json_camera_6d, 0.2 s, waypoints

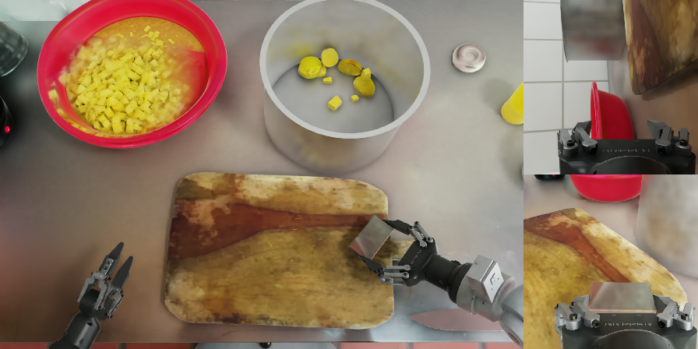R 210 122 814, -63 -29 72, 63 -73 26, 83. L -247 144 773, 35 -81 47, -6 49 87, 75. Camera 873, -1 -34 -94
{"right": {"position": [0.210, 0.122, 0.814], "rotation": [-0.452, -0.619, -0.642, 0.633, -0.730, 0.258], "gripper": 0.083}, "left": {"position": [-0.247, 0.144, 0.773], "rotation": [0.935, 0.332, -0.125, -0.056, 0.487, 0.871], "gripper": 0.075}}

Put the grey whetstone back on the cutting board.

{"right": {"position": [0.180, 0.133, 0.822], "rotation": [-0.452, -0.616, -0.645, 0.618, -0.738, 0.272], "gripper": 0.067}, "left": {"position": [-0.247, 0.144, 0.773], "rotation": [0.935, 0.333, -0.125, -0.057, 0.487, 0.872], "gripper": 0.076}}
